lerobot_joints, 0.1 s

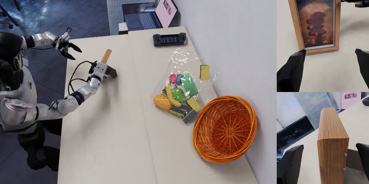R joints -70 12 39 58 55 2 23, 361 205 139, 39 92 -2, 83 -36 -43, 64. L joints 37 73 35 6 -64 2 -56, 238 318 144, 76 -53 -38, -57 -82 1, 63. Camera 328 -782 979, 15 66 -73, 97 -23 -1
{"right_j1.pos": -69.7, "right_j2.pos": 11.6, "right_j3.pos": 39.0, "right_j4.pos": 58.3, "right_j5.pos": 55.3, "right_j6.pos": 1.8, "right_j7.pos": 23.5, "right_grip.pos": 77, "left_j1.pos": 37.2, "left_j2.pos": 73.3, "left_j3.pos": 35.0, "left_j4.pos": 5.6, "left_j5.pos": -63.6, "left_j6.pos": 1.6, "left_j7.pos": -56.2, "left_grip.pos": 76}

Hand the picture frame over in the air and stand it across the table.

{"right_j1.pos": -69.4, "right_j2.pos": 11.7, "right_j3.pos": 39.2, "right_j4.pos": 58.7, "right_j5.pos": 55.3, "right_j6.pos": 2.2, "right_j7.pos": 23.3, "right_grip.pos": 77, "left_j1.pos": 37.2, "left_j2.pos": 73.3, "left_j3.pos": 35.0, "left_j4.pos": 5.7, "left_j5.pos": -63.6, "left_j6.pos": 1.6, "left_j7.pos": -56.2, "left_grip.pos": 77}
